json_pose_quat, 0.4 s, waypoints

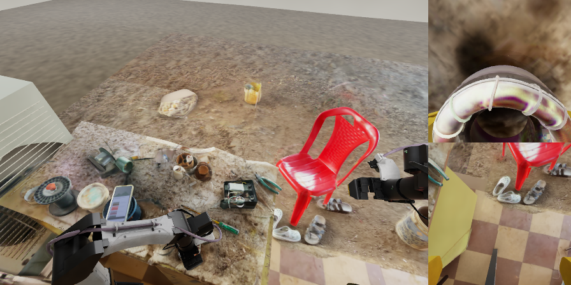R 276 -448 302, 47 -1 -88, 0 -100 1, 94. L 149 139 34, 3 -6 -100, -87 -49 0, 83. Camera -76 48 851, 70 2 -71, 5 -100 2
{"right": {"position": [0.276, -0.448, 0.302], "rotation": [0.004, 0.970, -0.001, 0.242], "gripper": 0.094}, "left": {"position": [0.149, 0.139, 0.034], "rotation": [0.016, 0.864, -0.502, 0.029], "gripper": 0.083}}

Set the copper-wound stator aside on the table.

{"right": {"position": [0.276, -0.447, 0.303]}, "left": {"position": [0.161, 0.072, 0.102], "rotation": [0.058, 0.847, -0.519, 0.097], "gripper": 0.042}}
